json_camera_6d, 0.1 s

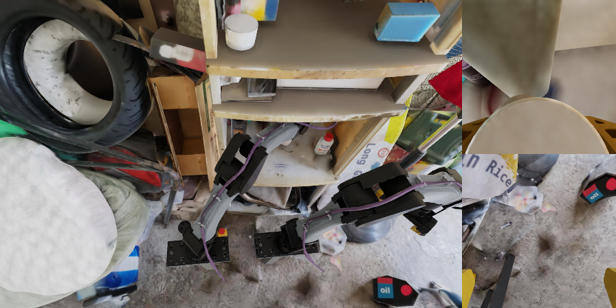R 549 195 752, 13 49 86, 57 67 -46, 93. L 232 -141 917, 7 -28 96, 99 9 -5, 60. Camera 1349, -2 -51 -86
{"right": {"position": [0.549, 0.195, 0.752], "rotation": [0.809, -0.556, 0.194, 0.575, 0.674, -0.464], "gripper": 0.093}, "left": {"position": [0.232, -0.141, 0.917], "rotation": [0.078, -0.955, -0.286, 0.994, 0.095, -0.046], "gripper": 0.060}}

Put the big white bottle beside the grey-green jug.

{"right": {"position": [0.549, 0.195, 0.752], "rotation": [0.808, -0.556, 0.194, 0.575, 0.674, -0.463], "gripper": 0.093}, "left": {"position": [0.233, -0.164, 0.898], "rotation": [0.027, -0.931, -0.363, 0.996, 0.058, -0.075], "gripper": 0.020}}
